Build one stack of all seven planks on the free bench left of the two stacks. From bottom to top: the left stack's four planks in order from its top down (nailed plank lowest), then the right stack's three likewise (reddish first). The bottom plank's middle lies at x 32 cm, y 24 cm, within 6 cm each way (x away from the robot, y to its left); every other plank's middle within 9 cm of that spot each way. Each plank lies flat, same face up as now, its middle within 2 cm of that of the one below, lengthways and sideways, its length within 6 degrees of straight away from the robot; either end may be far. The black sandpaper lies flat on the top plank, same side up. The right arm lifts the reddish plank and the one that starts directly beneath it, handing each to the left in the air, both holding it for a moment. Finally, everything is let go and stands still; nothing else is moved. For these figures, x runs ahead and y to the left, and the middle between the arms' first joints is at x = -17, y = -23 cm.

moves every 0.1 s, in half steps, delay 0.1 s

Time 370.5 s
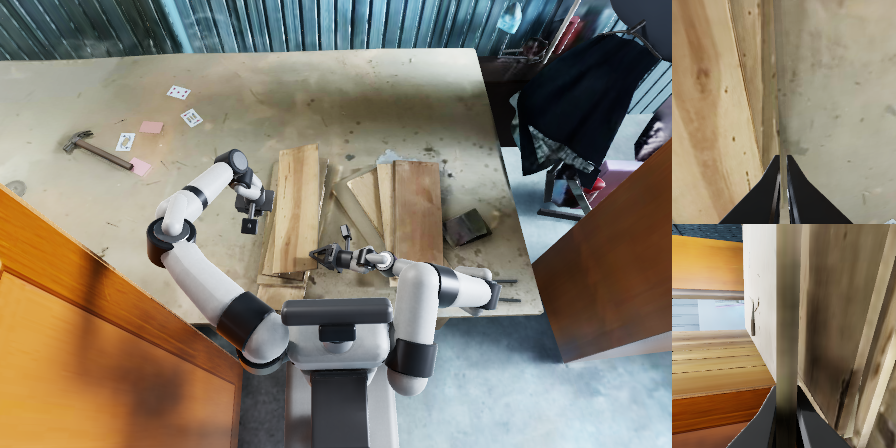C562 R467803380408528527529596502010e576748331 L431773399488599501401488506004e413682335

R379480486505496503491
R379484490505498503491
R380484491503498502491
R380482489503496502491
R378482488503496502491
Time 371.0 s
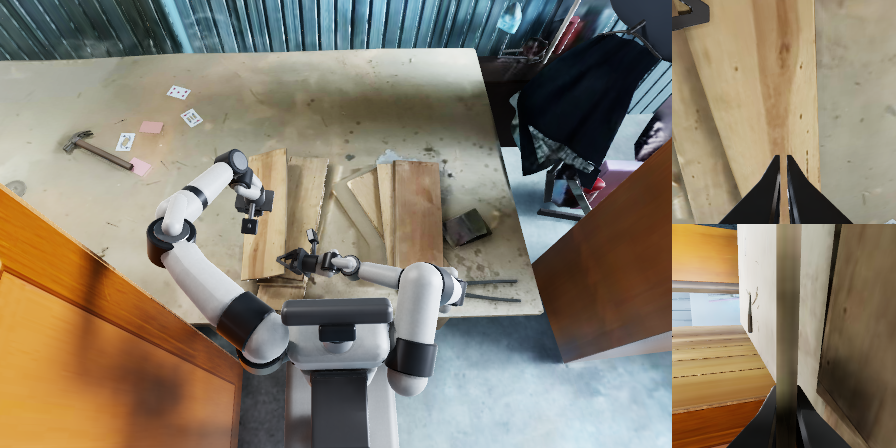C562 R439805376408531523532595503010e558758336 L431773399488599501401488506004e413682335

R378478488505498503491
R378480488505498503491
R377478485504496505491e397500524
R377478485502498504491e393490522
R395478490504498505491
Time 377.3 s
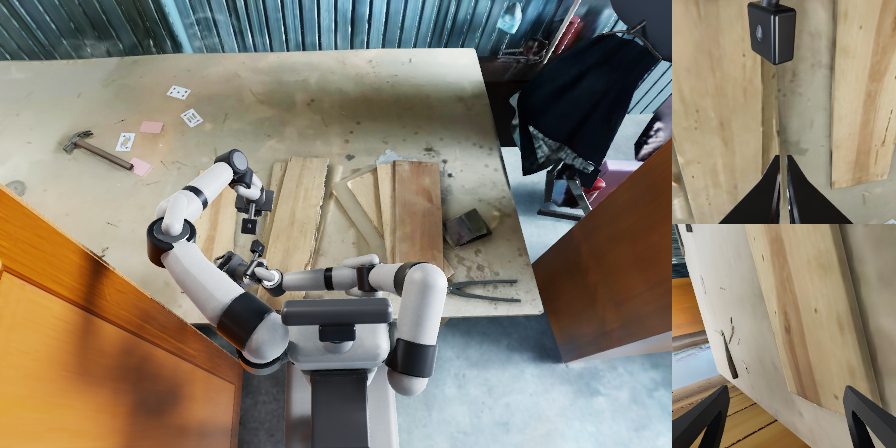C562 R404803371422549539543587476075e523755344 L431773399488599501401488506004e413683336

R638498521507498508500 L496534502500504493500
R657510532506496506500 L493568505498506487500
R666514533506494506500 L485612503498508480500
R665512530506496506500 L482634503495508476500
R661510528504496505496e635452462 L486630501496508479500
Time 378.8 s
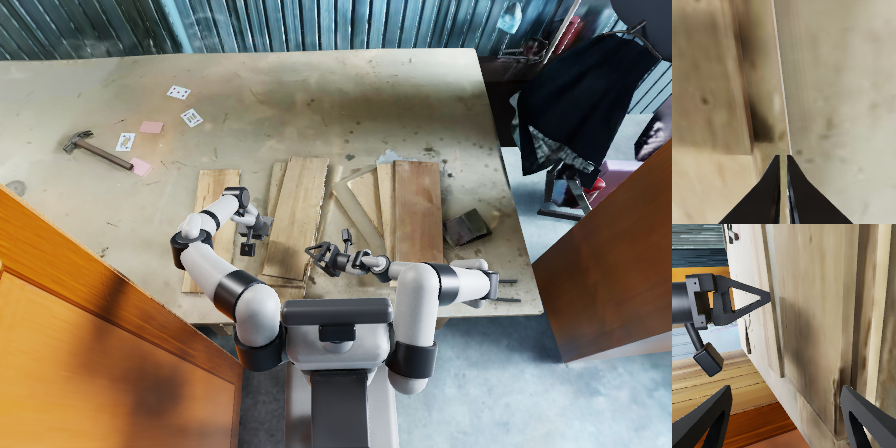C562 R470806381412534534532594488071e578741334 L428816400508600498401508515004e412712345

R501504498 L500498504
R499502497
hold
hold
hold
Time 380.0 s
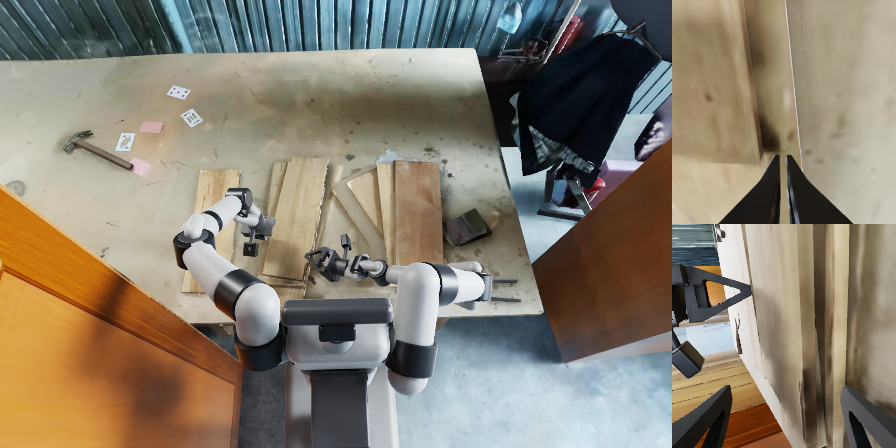C562 R469814380413536534533593487071e575746333 L431819401508600499402508516004e413713345

R496502502 L525510493
L531506490
R496498502 L536502489
R496498502 L539502488
R497498501 L543502490
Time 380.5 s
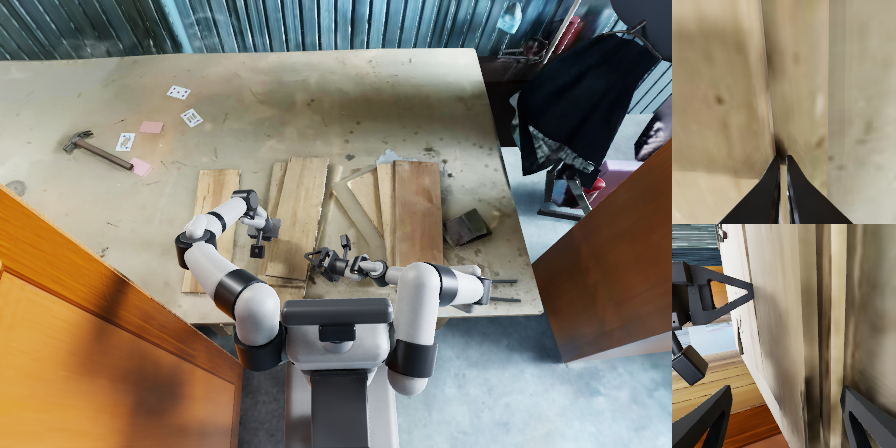C562 R469815380413535534533594487071e575748332 L436820400507600499401507514004e414714346

L542502492
L537500491
L533500491
R502498501503500502489e503510490 L515488495
R503496499506500506489e505510487 L502476497
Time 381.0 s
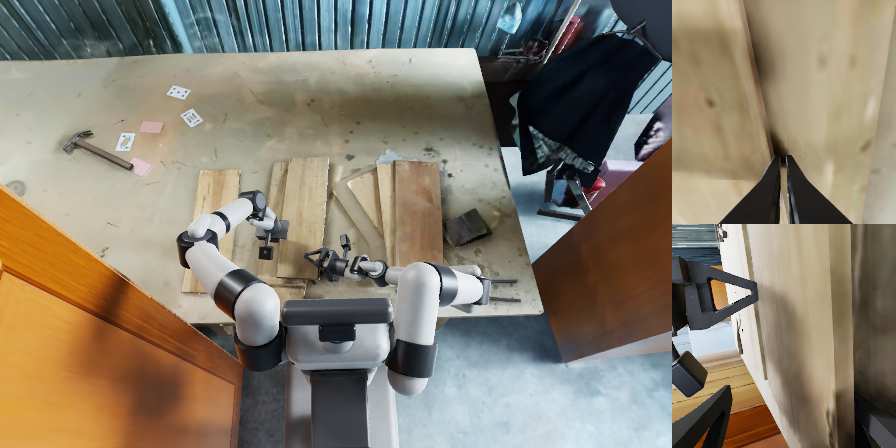C562 R469815380413535534533594488068e575748332 L441820400507600499401507514004e414713346

R504494498507500508478 L489440498500500500500
R502488497508498509484 L480410498500498504500
R505490499509500508476 L469380501501494514500
R509492501511500509485 L463366500502492520500
R508492498508500509479 L466358499502492520500
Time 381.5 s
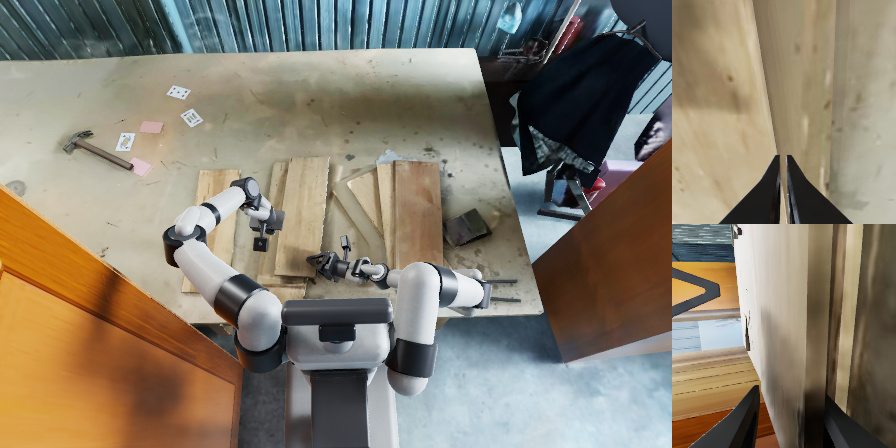C562 R469814379410528534527596494031e576749330 L438801399502600500401502512004e412701342

R509494501508500507487 L468358500503492518500
R507494504507500504487 L471382497503494515500
R506492506505500503494 L479404497500496512500
R506492506503502502490 L487452495498498508500
R506494506503502502490 L491488495
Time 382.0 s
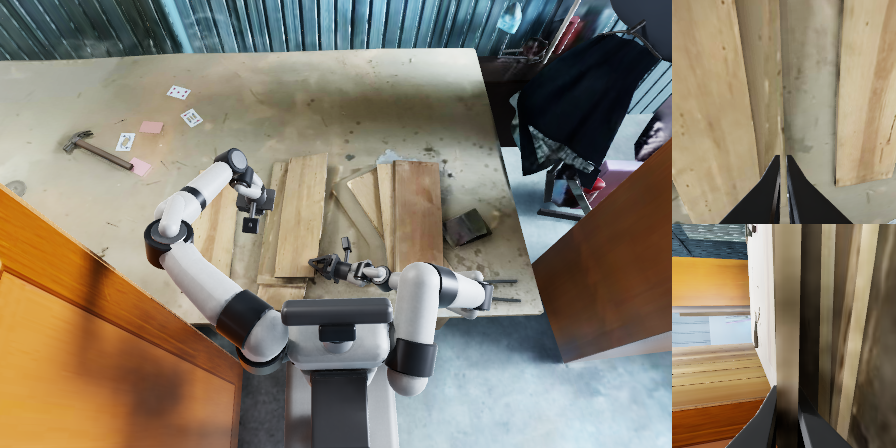C562 R469813378409522534523597497010e577749329 L433771400489599502401489506004e412683335

R505480507504502500490 L495504493
R504464505505502499490 L500504493
R498448503505500496491 L500502493
R491434508507500495491 L499502495
R463442513510500499491
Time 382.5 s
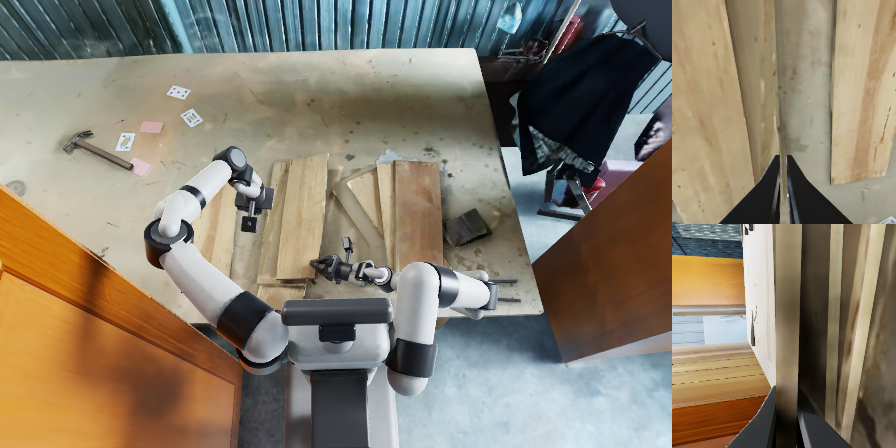C562 R471808376410527535528596498010e577748329 L432771399488599501401488506004e412682335

R432452510509498501490
R401468496506494501491
R387474493506492501491
R382478497505492503491
R384480498505494503491
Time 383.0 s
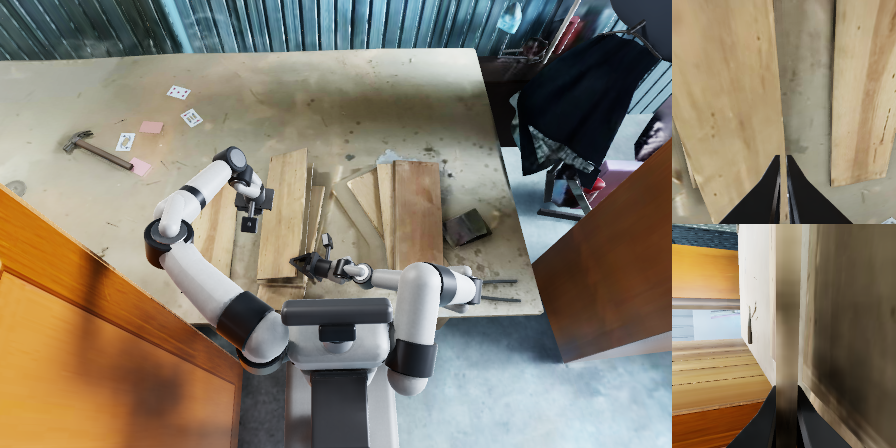C562 R452805375410529532531595500010e569752334 L432771399488599501401488506004e412682335

R384480493505494503491
R383478491505494503491
R382476492503492502491
R382474492503494502491
R380474491504492505491
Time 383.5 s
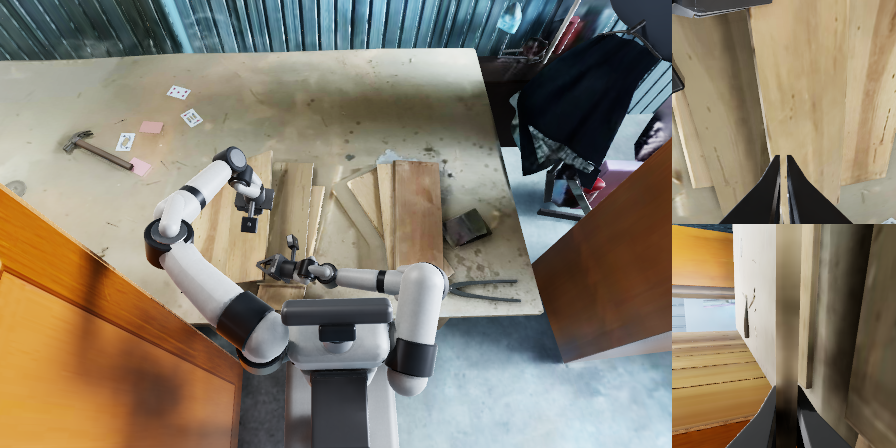C562 R424806373409533527534594503010e545760339 L432771399488599501401488506004e412682335

R378474488504492505491e394494520
R388478486502492504491e400486517
R398476490501494505491
R433484505502498508491
R458500501502498508491
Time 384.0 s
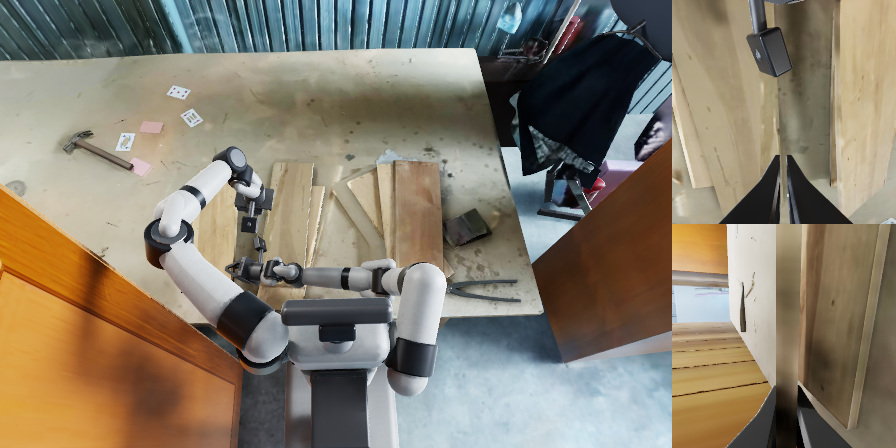C562 R401807371408533523535594504010e525760342 L432771399488599501401488506004e412682335

R481514501
R488512505500500504491
R489492503501500505491
R489484503
R490484501
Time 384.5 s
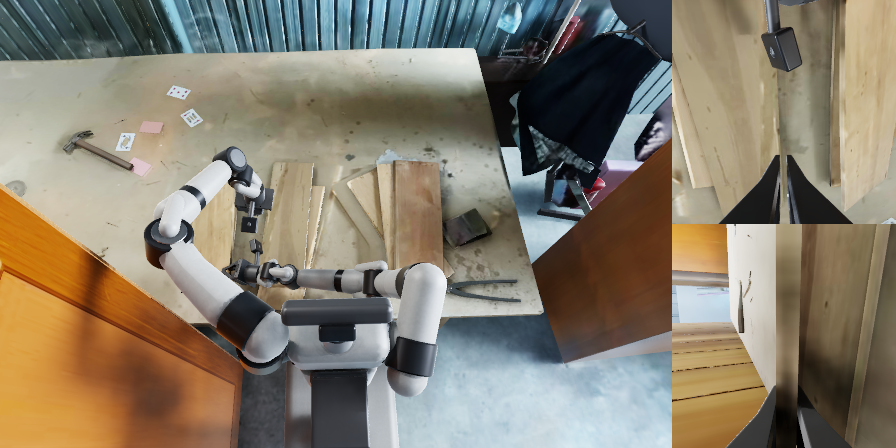C562 R400812370408533522535594504010e520760341 L432771399488599501401488506004e412682335

R490484501
R490484501
R492484502
R492486502
R495488501
R495490501
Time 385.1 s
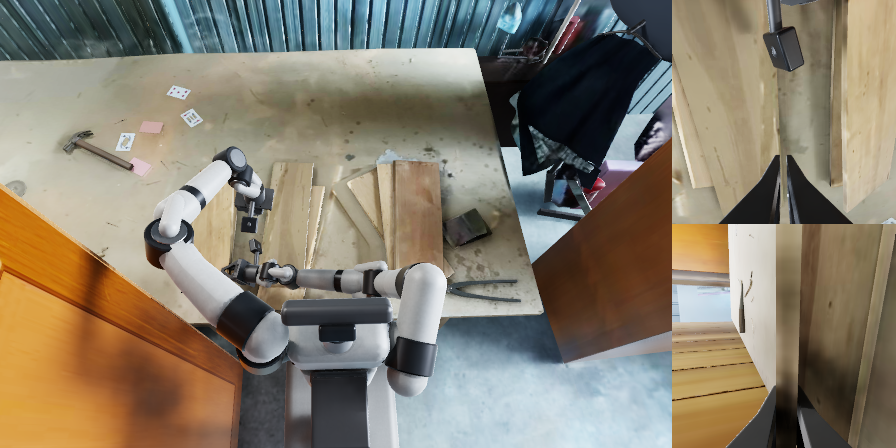C562 R400812370408533522535594504010e520761341 L432771399488599501401488506004e412682335

R496492500
R497494501
R498496499
hold
hold
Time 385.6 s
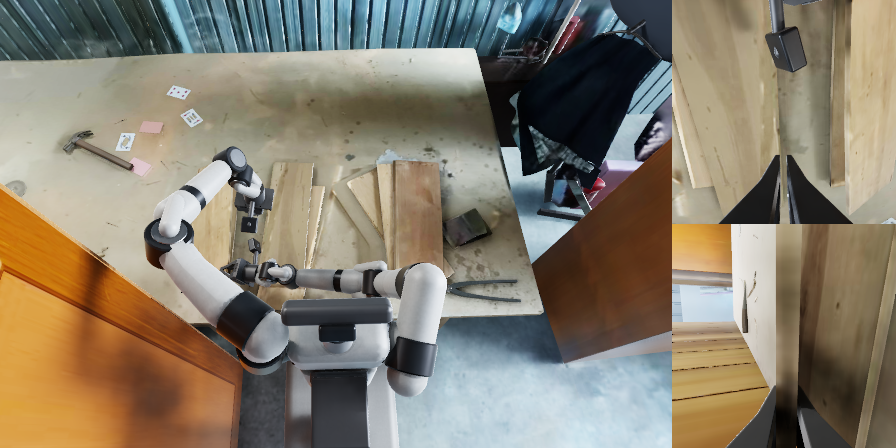C562 R399811370408532522533594505010e520760341 L432771399488599501401488506004e412682335

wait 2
R497506501
R496512500501498503491
R498520503
R502526504497500498491
R502518504497502498514
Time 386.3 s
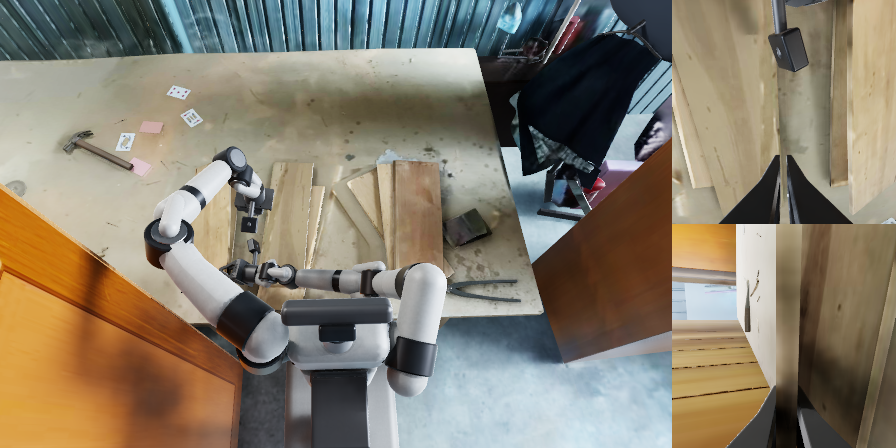C562 R398813371407530521532595505010e519760341 L432771399488599501401488506004e412682335

R502508501
R503508499
R507514500498500496490
R507514500498500496489
R506514501498502496494
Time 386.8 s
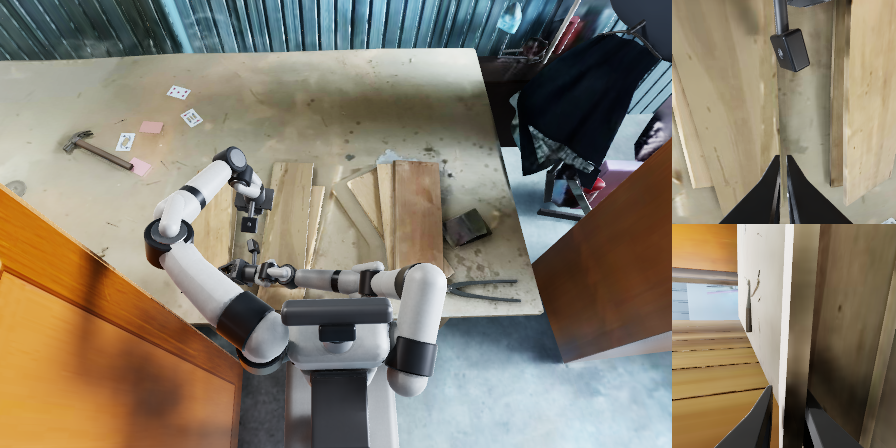C562 R397812371407529521531595505011e518760340 L432771399488599501401488506004e412682335

R506514501
R505512499
R504508498
R504506500499500497518
R505506499499500497518
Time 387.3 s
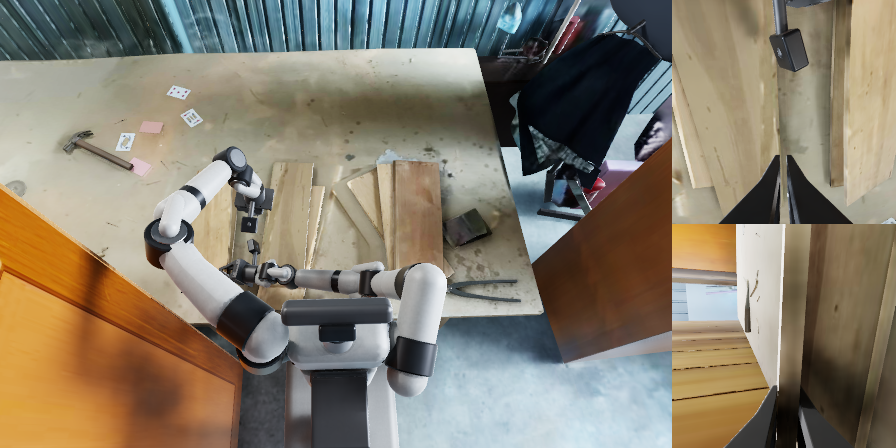C562 R398813371407529521531595505016e518761340 L432771399488599501401488506004e412682335

R505506503493510492521
R503506506488518484513
R498500503487522483518
R492494502486522485512
R488488500485522487518e473486503
